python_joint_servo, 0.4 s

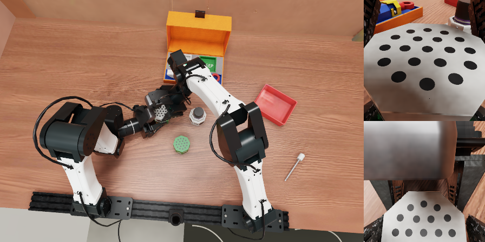R joints 32 134 109 -63 -40 -88, 335 83 67, -31 56 -77, 87 49 1, 67. L joints -5 122 24 72 51 21, 330 86 25, 49 -83 -27, -86 -51 -1, 60. Camera 56 -8 814, 32 2 -95, 7 -100 1
right.servo_j([0.566, 2.335, 1.907, -1.100, -0.703, -1.528])
right.gripper.move(0.067)
left.servo_j([-0.091, 2.127, 0.411, 1.250, 0.898, 0.362])
left.gripper.move(0.060)

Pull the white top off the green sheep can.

right.servo_j([0.565, 2.344, 1.918, -1.103, -0.702, -1.529])
right.gripper.move(0.045)
left.servo_j([-0.094, 2.118, 0.406, 1.228, 0.890, 0.365])
left.gripper.move(0.053)
